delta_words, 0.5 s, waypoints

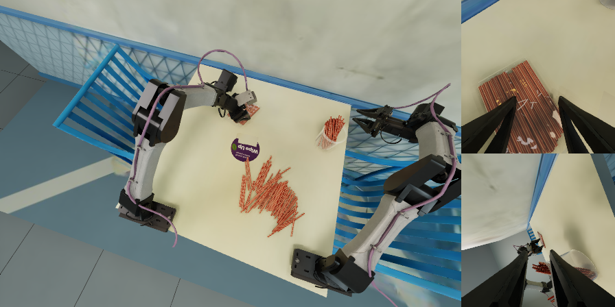R 507 590 403, -68 36 64, 7 90 -44, 32. L 69 674 477, 66 74 13, 27 -7 -96, 60. Camera 699, 0 93 38, 100 0 0

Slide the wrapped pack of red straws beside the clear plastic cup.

R up 1 away 1 tipaway 0 close 1 L left 14 up 8 away 10 tipaway 2 ccw 1 tipright 1 open 1
